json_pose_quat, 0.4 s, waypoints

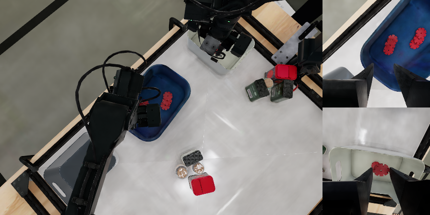R 246 -278 100, -1 -2 -100, 97 24 -1, 30. L 254 68 92, 7 -8 -99, -63 -77 2, 37. Camera 140 48 755, 11 -10 -99, -70 -72 -1
{"right": {"position": [0.246, -0.278, 0.100], "rotation": [0.002, 0.615, 0.788, -0.009], "gripper": 0.030}, "left": {"position": [0.254, 0.068, 0.092], "rotation": [0.026, 0.940, -0.336, 0.049], "gripper": 0.037}}

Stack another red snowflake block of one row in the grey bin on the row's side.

{"right": {"position": [0.244, -0.307, 0.076], "rotation": [-0.007, 0.662, 0.750, -0.007], "gripper": 0.020}, "left": {"position": [0.254, 0.039, 0.059], "rotation": [0.026, 0.919, -0.389, 0.060], "gripper": 0.036}}
